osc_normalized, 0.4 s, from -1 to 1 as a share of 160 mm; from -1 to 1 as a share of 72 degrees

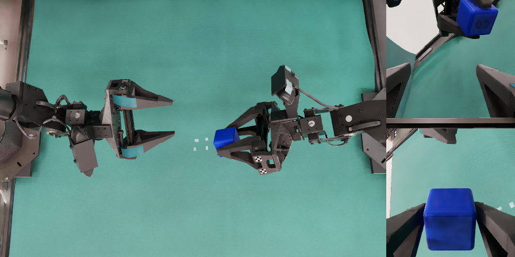R -41 -51 138, -8 92 -38, 79 -18 -59, 39. L 1 66 158, 0 -100 0, -71 0 -71, 62. Camera -155 5 778, 22 1 -98, -1 -100 -2

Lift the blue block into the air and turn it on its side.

[0.188, 0.236, 0.097, 0.225, 0.067, -0.062, 0.21, 0.000, 0.000, 0.000, 0.000, 0.000, 0.000, -0.99]
